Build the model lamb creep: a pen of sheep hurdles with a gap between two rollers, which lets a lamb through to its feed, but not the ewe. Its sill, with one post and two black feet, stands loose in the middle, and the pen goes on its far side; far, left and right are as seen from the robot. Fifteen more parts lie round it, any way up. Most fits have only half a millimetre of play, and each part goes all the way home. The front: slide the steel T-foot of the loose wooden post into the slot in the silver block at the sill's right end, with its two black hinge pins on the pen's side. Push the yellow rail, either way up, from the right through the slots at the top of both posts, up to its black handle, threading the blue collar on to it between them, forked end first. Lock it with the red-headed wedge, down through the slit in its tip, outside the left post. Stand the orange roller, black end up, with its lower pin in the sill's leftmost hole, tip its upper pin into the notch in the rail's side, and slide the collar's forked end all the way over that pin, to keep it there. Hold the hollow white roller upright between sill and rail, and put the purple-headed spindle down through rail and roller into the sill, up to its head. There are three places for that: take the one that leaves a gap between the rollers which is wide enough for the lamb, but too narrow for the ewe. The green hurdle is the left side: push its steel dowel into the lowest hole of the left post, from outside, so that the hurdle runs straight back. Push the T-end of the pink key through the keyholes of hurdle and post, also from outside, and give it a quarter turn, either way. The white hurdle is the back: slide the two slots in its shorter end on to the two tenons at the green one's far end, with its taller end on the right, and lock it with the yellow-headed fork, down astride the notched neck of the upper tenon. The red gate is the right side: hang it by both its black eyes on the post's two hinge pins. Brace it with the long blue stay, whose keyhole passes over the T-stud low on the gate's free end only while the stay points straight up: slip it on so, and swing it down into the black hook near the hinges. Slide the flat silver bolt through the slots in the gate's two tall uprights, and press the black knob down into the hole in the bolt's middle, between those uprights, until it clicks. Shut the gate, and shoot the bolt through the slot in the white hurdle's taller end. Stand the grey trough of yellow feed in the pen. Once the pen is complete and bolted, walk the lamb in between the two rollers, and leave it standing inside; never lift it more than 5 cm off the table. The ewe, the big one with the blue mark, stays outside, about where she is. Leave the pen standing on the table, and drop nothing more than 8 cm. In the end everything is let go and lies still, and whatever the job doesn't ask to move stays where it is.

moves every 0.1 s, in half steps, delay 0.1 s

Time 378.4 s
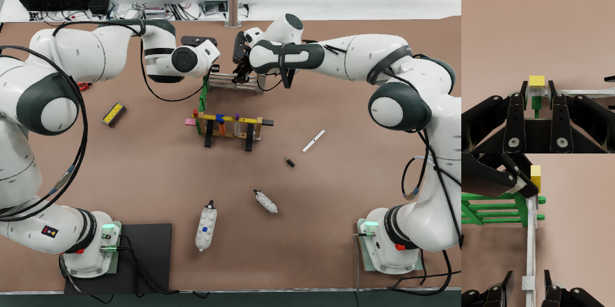C570 R500740421449586504510501599041e599633334 L471731426507583555599498489030e396615323

L496502494
R502484500 L496494488
R506466500 L496484482
R512444500500502500500 L492472476
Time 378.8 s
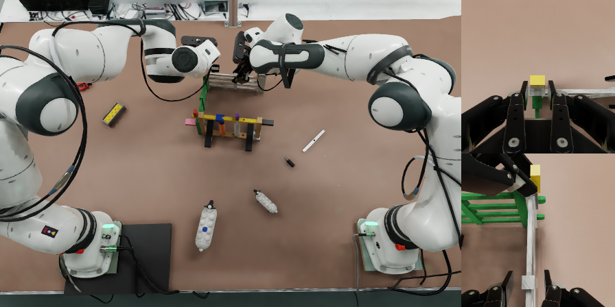C570 R500739421449586504510501599041e599633334 L470731426507583555599499489030e396614322

R518424498498504500500 L488462472
R526408492494508502500 L470458470498502504500
R534400486490514504500 L454458470496504506500
R552386474476528508500 L414468479492508512519
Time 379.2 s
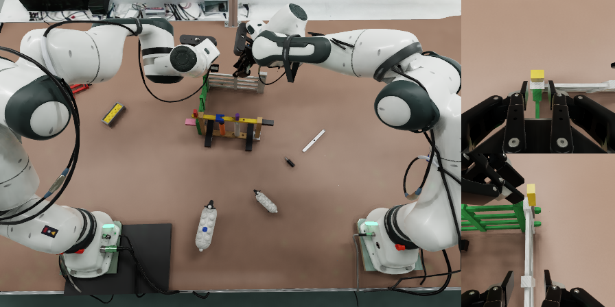C570 R501729423448586505513502599041e601628332 L469726422506584555599500489030e394611319

R566376463464540514500 L380478487488512514519
R578366451452552518500 L346494497484518520517
R587364443446558521500 L326506500480522522500
R587366431440562523500 L320516502476526524500
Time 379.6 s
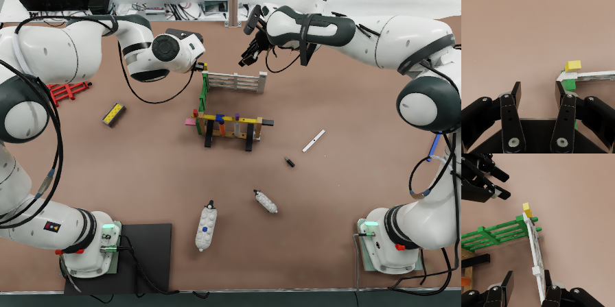C570 R508711421442582500531522592041e608618327 L452723421502588548598508482048e387605314

R583372425438562523500 L320522504474528524500
R579380419438562523500 L320526506472530526500
R575384419438560525500 L320530508470532526500
R567394419440556525500 L320532510468534526500
